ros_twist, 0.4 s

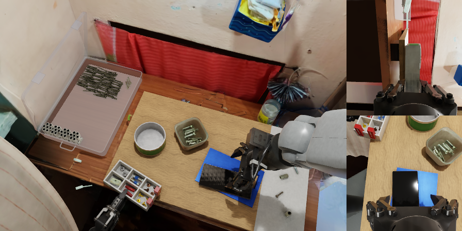R 348 -204 102, 20 28 -94, 85 -53 3, 89. L 380 101 49, 68 -74 0, 1 0 100, 30. Camera 123 27 896, 49 -14 -86, -27 -96 0

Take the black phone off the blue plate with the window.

right_twist: {linear: {x: -0.010, y: 0.000, z: -0.104}, angular: {x: 0.01, y: 0.02, z: 0.00}}
right_gripper: {position: 0.089}
left_twist: {linear: {x: 0.000, y: 0.000, z: 0.000}, angular: {x: 0.00, y: 0.00, z: 0.00}}
left_gripper: {position: 0.000}
